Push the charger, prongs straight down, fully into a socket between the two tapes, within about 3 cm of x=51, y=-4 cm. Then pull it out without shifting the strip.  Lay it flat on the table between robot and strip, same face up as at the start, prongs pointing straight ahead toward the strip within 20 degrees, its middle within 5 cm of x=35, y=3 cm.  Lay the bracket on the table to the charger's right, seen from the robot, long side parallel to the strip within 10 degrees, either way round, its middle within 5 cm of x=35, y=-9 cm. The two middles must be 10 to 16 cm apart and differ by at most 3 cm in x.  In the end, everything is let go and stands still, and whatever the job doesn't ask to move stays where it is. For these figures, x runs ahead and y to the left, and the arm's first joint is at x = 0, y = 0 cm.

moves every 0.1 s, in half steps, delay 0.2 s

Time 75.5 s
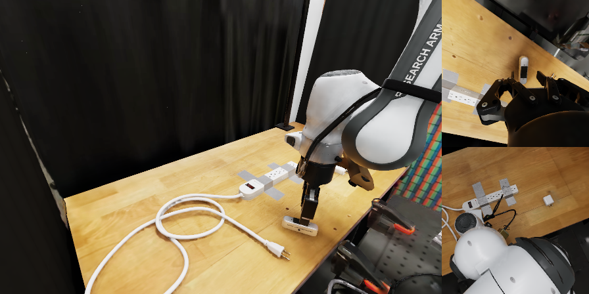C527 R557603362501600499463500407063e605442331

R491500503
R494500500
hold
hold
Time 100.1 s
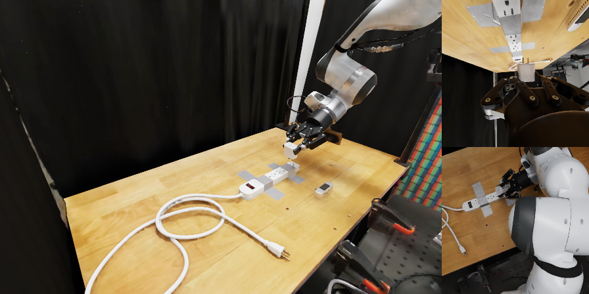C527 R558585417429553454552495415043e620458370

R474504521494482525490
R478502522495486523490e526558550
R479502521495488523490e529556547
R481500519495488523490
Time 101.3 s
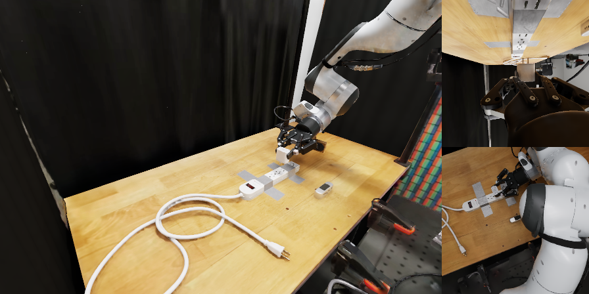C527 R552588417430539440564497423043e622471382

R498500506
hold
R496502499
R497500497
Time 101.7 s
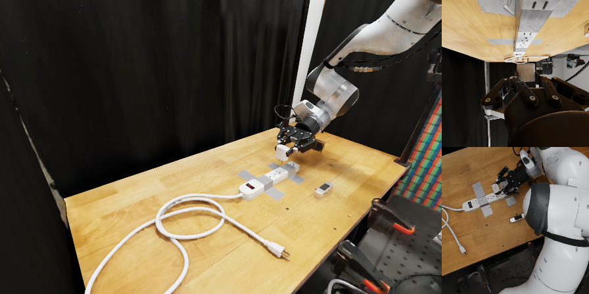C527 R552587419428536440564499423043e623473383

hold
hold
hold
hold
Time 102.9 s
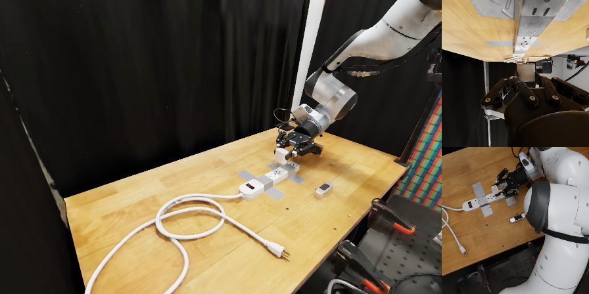C527 R552590418428534439565499424043e623476385

R497534510
R499532510
R499528510
R499522510
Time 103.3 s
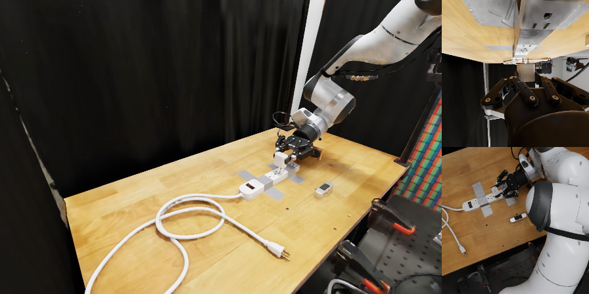C527 R552594418429534439565499424043e624478386

R499518510
R498516508
R498514508
R498512506
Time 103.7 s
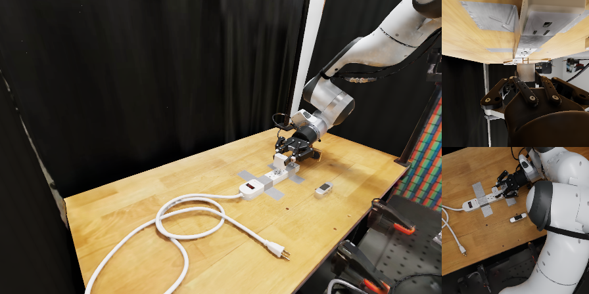C527 R552595418429534439565499424043e624479387

R499508504
R501504503
hold
hold
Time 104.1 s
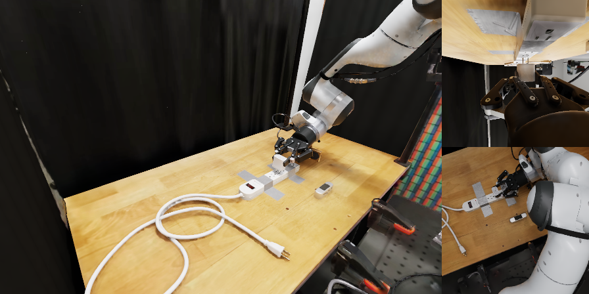C527 R551597419429536440564499423043e625480387

hold
R498504499
R498508499
R498510499
R500512500
R500514500
R499514502e515512507
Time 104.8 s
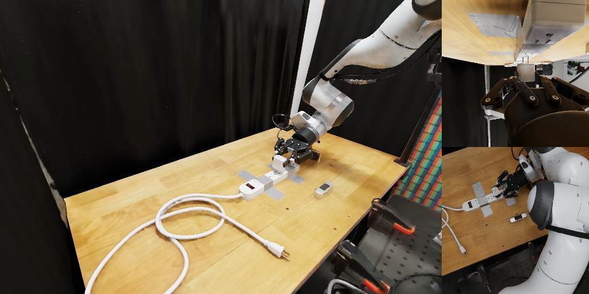C527 R551598419428536440564499423043e625481387

R499510502e515510505
R497508503
R497508503
R497508503
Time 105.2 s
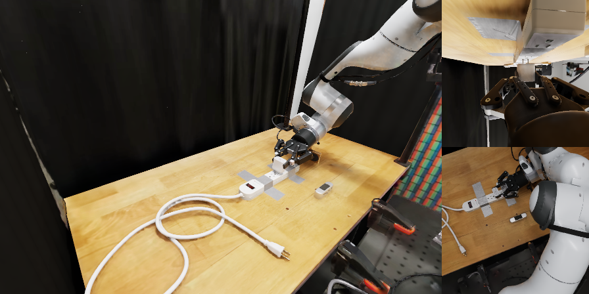C527 R552599419429536440565500424043e626482388

R497508503
R497508503
R497508503
R497508503
R497508503
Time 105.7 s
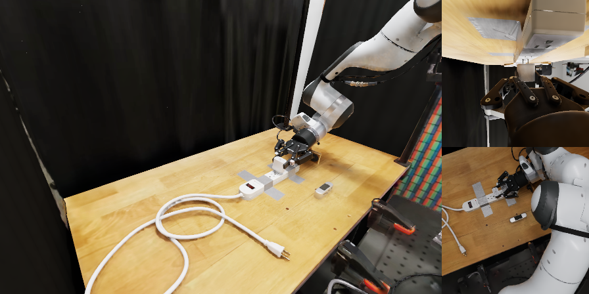C527 R552599419429535440565500424043e627482388

R497512503
R497516503
R497526501503502497490
R497536501
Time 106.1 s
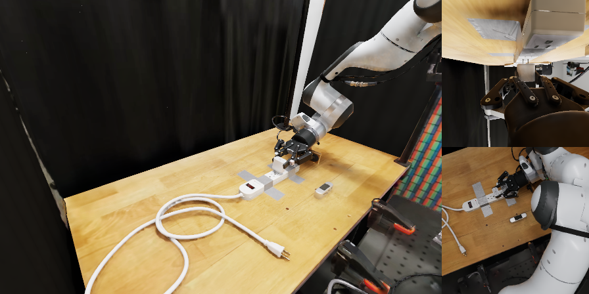C527 R552599419429535439564499424043e627482388

R497546501506502495490
R499554502506502495490e510528514
R499556502506502495490e513528512
R499560502506502494490
R499562502504502493490
R500554500504500495490
R500554500504500493490
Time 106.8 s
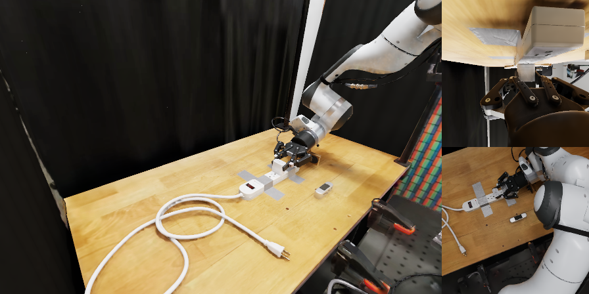C527 R552601419429536440564500423043e629484389

R500558500506500494490e508530513
R500564500506500494490e510534514
R500564500506502494490
R500564500506502494490
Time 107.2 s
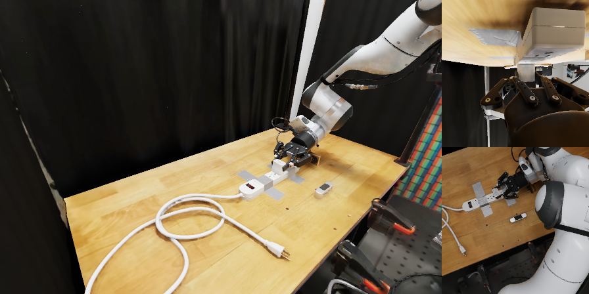C527 R551602419429536440564500424043e629484389

R500564500507502492490
R500564500507502492490
R500564500507500492490
R500564500507500492490
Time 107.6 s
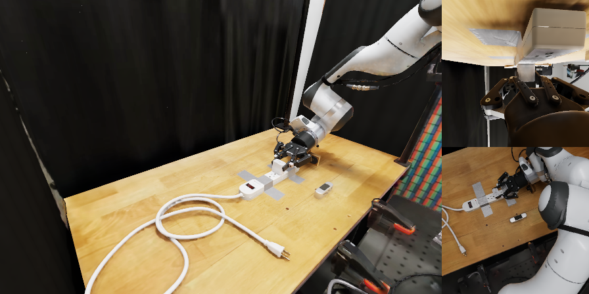C527 R551602419428535440564500423043e631485390

R500564500507500492490
R500564500507502492490
R500548500504502493490
R500532500504502495490
R500510500501502496490
R500488500501502498490
R500474500
R500458500e517472485
R500444500e519462481
R500430500
R502414501
R502400501
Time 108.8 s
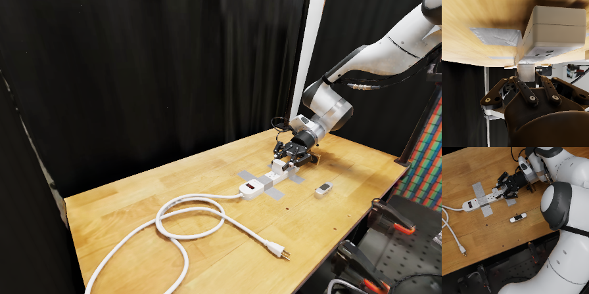C527 R551601419429537440565499424043e633484389

R503388499499500502490
R501378496499498502490
R505394483508490494490
R513420460512480487490
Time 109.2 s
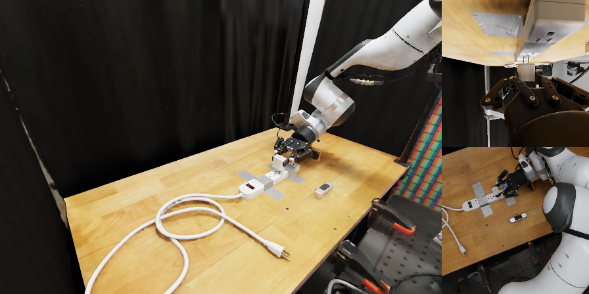C527 R551595420429538440564500423043e634481387

R519446439517470480490
R525464428521462475490
R525474428526460472490
R526476431528460471490
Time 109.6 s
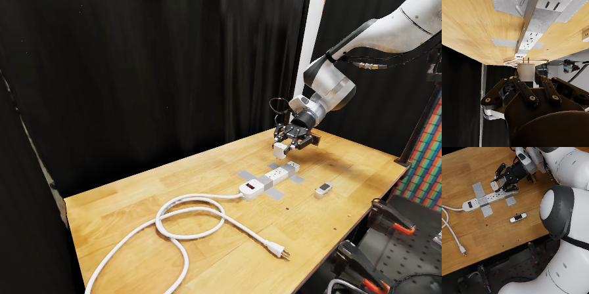C527 R551586420436546438571504429043e632473383

R527480435531462470490
R531480436531462470490
R533480437534462473490
R534480437535462475490
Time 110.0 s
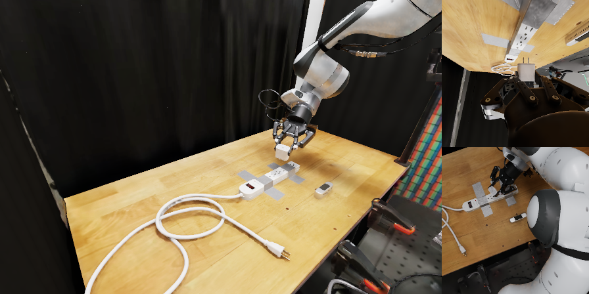C527 R552585414455561435584503445043e626465377

R536480438536462478490
R539482437538462479490
R541490437539462483490
R542498440540460485490
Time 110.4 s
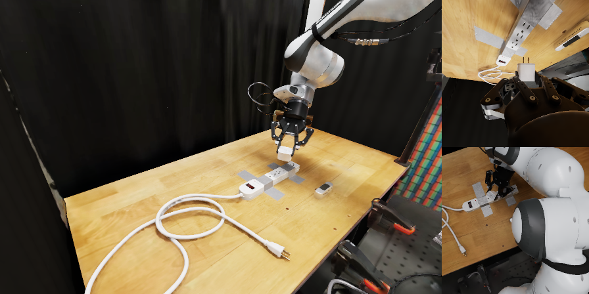C527 R553585409475576441593502463043e620458369

R544506441539460489490
R545510443540460492490
R545514443540460494490
R547514446541460496490
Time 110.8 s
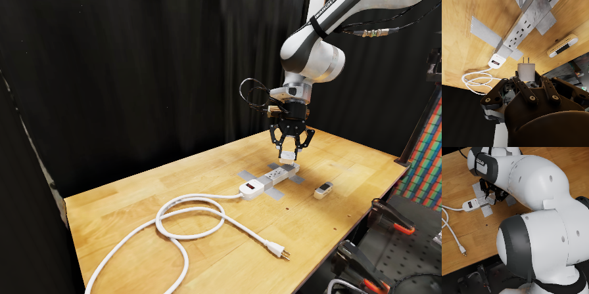C527 R554586404489588454598502481043e616451360

R547514446541460496490
R549514446543460497490
R550514449543460497490
R550512449543460497490
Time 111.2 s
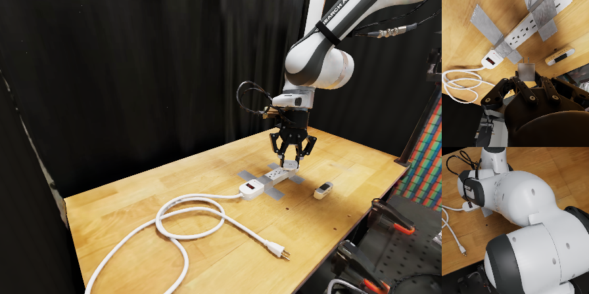C527 R555591399496596472600504500043e614446351

R551512451542460501490
R551512453539462502490
R552514454541462504490
R552514456540462506490
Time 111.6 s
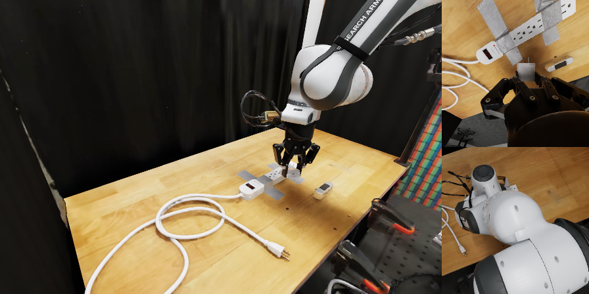C527 R556595394497600493598504521043e613443344

R550516455539464510490
R547518456536468511490
R543518457536468513490e493514536
R539524458539466516490e495518542
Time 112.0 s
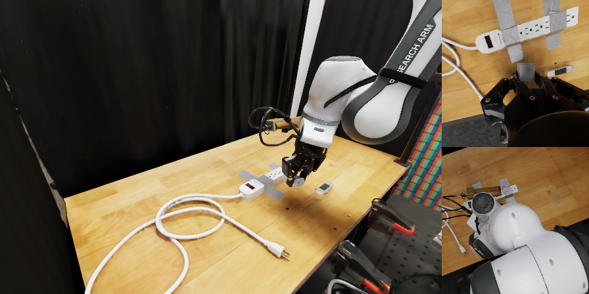C527 R558598389491599511591503542043e613442341

R540544452535468515490e492526558
R547562456531470514490e490532570
R554570469529474513490e491534575
R555578486525480512490e490540585
